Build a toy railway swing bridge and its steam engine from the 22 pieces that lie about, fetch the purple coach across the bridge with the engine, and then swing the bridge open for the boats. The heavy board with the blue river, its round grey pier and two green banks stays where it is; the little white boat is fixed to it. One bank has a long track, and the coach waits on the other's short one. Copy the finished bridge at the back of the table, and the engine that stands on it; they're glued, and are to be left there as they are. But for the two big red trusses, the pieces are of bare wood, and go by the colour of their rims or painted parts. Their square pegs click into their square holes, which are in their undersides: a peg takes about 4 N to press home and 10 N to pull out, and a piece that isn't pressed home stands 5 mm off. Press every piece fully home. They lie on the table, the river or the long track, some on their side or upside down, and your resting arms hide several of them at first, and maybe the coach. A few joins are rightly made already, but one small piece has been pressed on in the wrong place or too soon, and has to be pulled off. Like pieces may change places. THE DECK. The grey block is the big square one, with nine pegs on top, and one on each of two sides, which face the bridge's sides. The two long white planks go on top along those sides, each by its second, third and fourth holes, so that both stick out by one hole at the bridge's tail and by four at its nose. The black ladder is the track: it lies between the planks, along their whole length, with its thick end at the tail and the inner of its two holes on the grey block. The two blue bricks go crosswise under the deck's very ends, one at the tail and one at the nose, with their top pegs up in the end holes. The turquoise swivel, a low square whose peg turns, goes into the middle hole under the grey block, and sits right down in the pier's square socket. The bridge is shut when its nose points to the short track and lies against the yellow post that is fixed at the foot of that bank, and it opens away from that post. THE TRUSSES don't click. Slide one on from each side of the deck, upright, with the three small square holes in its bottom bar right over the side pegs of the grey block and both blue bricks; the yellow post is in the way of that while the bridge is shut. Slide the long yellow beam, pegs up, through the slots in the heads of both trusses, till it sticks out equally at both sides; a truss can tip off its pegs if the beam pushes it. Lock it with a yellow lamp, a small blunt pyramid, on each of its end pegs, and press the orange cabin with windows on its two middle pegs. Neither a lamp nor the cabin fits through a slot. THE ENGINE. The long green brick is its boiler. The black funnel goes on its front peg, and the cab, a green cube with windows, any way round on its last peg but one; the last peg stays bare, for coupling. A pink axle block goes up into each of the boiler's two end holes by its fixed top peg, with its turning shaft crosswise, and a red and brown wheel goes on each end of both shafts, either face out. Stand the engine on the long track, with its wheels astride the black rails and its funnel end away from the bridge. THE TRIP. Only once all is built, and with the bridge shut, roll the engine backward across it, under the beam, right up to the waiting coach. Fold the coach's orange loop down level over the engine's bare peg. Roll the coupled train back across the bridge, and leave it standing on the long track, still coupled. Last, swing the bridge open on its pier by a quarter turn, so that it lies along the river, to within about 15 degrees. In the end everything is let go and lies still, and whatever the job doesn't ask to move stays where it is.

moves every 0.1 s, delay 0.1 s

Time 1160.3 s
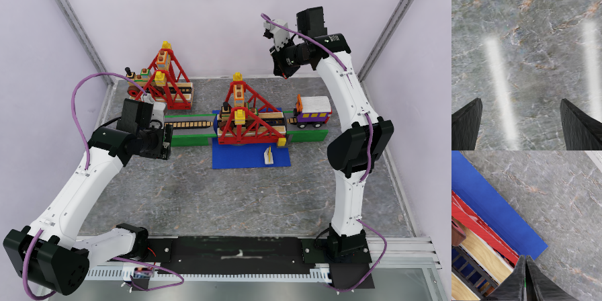C561 R539649410452566558570489570000 L448668348511582556598500480055

R511530518495522493500
R511536514493519493500
R512537508492516493500
R512536503491514493500
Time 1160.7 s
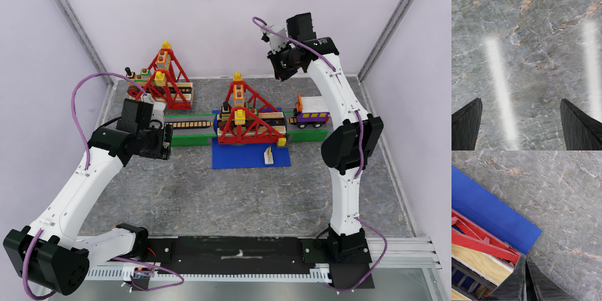C561 R542659413468574560581488558000 L448668348511582556598500480055

R512534500491512493500
R513535498490511493500
R513537495489510493500
R514536494488509493500
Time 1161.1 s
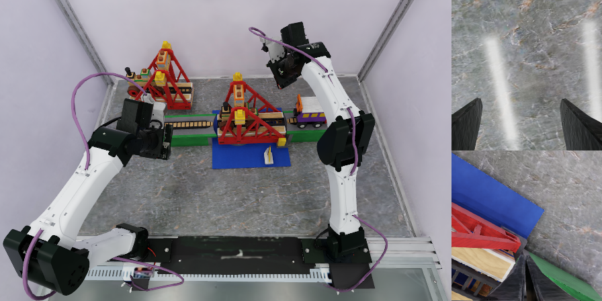C561 R546670412478582553585489552000 L448668348511582556598500480055

R511523496492507495500
R511521496493507495500
R511519495494506496500
R511519495494506496500
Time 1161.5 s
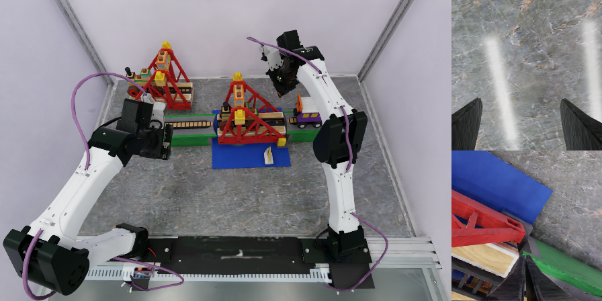C561 R548678410484588545586490550000 L448668348511582556598500480055

R509517497495505496500
R508521499495505496500
R508521501496505497500
R507517503498504498500
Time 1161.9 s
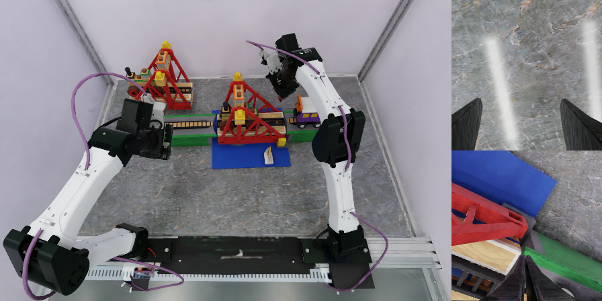C561 R548682408486590541586491550000 L448668348511582556598500480055

R507514504500504498500
R507514504500504498500
R506516505500504498500
R506512507501504498500
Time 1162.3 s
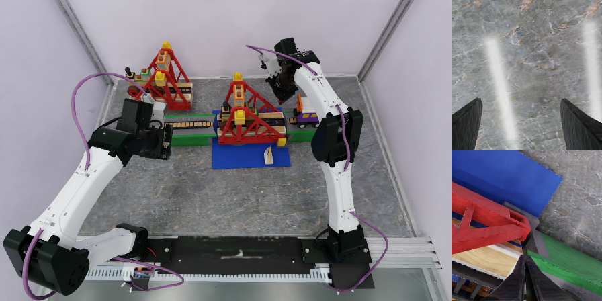C561 R549686408487592538586492550000 L448668348511582556598500480055

R505510508502504498500
R506511506501504498500
R506511506501504498500
R506510505501504498500
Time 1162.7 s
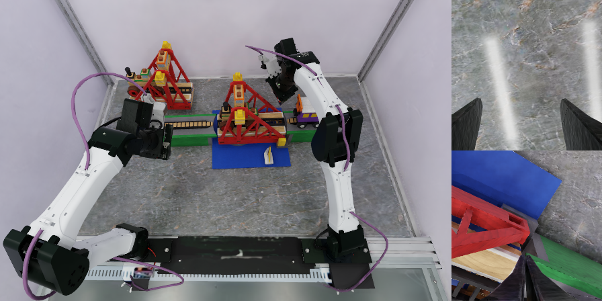C561 R549686408487591538586491550000 L448668348511582556598500480055

R506509505501504498500
R506509505501504498500
R505506505501503499500
R504504504
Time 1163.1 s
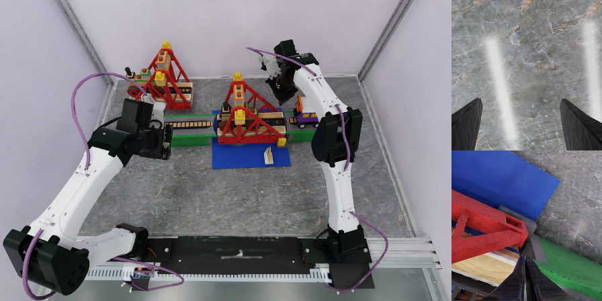C561 R550688409488591539587490548000 L448668348511582556598500480055

R502503502
R500502500
hold
hold
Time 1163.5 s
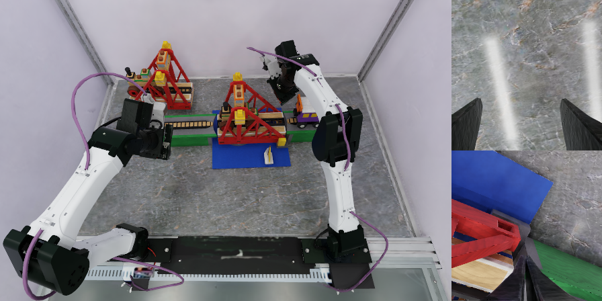C561 R551689410490591540588490546000 L448668348511582556598500480055

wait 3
R497507502
R496514505
R495521508
R495523510
R494521509
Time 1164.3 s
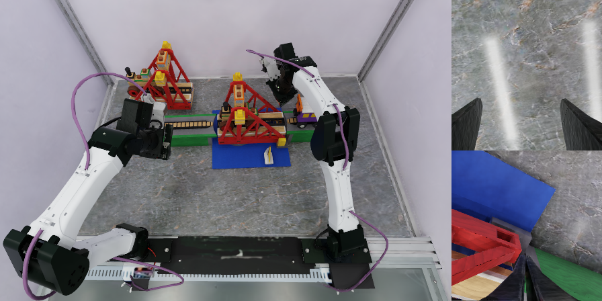C561 R550693411490592539588490546000 L448668348511582556598500480055

R494517509
R495508505
R495503501
R496500496500499500500
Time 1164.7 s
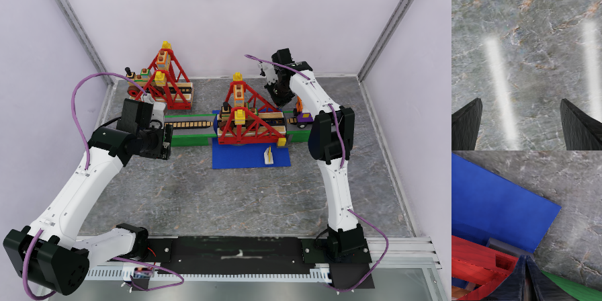C561 R550700412490592538588490546000 L448668348511582556598500480055

R496495493
R496492491500499500500
R496492488498499500500
R495489484496499501500
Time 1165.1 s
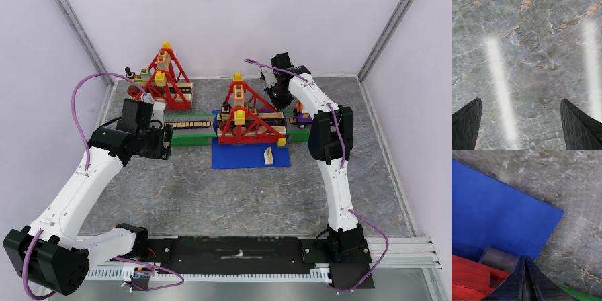C561 R551704412492592539588489546000 L448668348511582556598500480055

R495489480494498501500
R495490477493498501500
R495492474492498501500
R495492474492498500500
R495492474492498500500
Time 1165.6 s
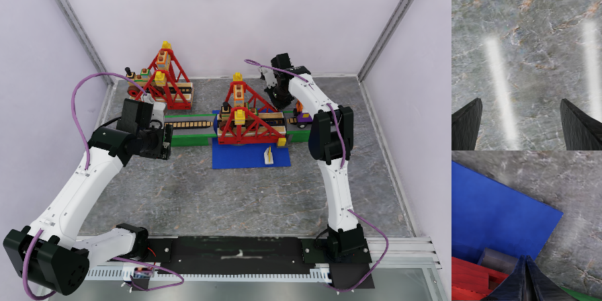C561 R551704413492592539588489545000 L448668348511582556598500480055

R495491476492498501500
R495491476492498501500
R495491476492498501500
R494491476492498501500
R495492476492498501500
R495492477492498500500
R496495478492498500500
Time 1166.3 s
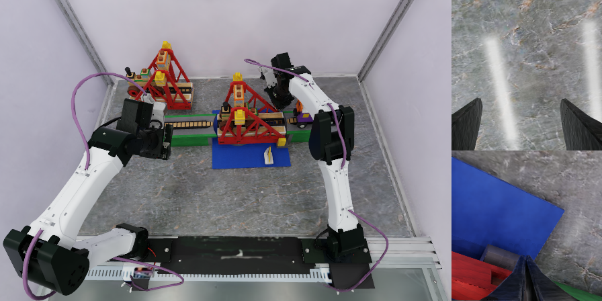C561 R550702412491592539588489546000 L448668348511582556598500480055

R497497480493499500500
R497499481493499500500
R498500482493499500500
R498503483493499500500
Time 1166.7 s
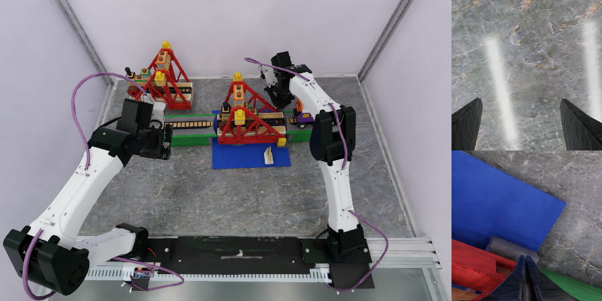C561 R550700411491592539588490546000 L448668348511582556598500480055

R498505485493499499500
R499507486493499499500
R499507486493499499500
R499506488494499499500
R499504490496499500500
R499503493497499500500
R499503495
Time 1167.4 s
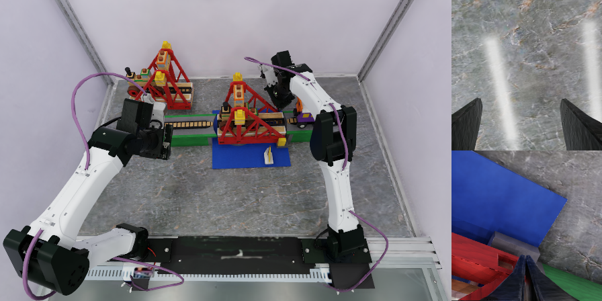C561 R550700410491592539588490546000 L448668348511582556598500480055

R499502497498499500500
R499501500499499500500
R499500502500499500500
R499499504501499500500
R500498507502499500500
R501497511
R502488507
R503480505
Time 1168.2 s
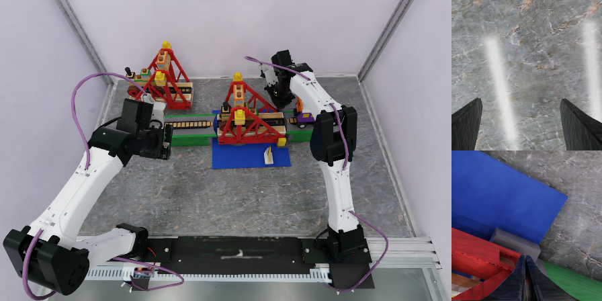C561 R550698409490592537588491546000 L448668348511582556598500480055

R505478502504500500500
R505469501505501500500
R504470507507501501500
R504474510508501501500
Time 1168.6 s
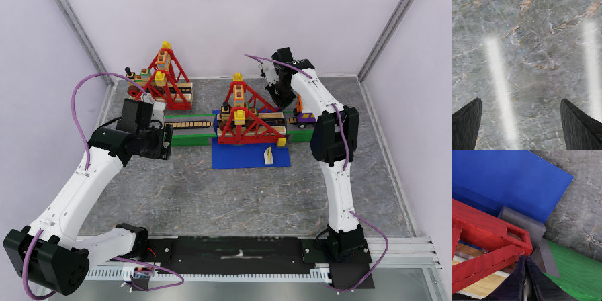C561 R550694406490594534588492547000 L448668348511582556598500480055

R505482513508501500500
R505486524512502501500
R507485529513503500500
R507485531514503501500
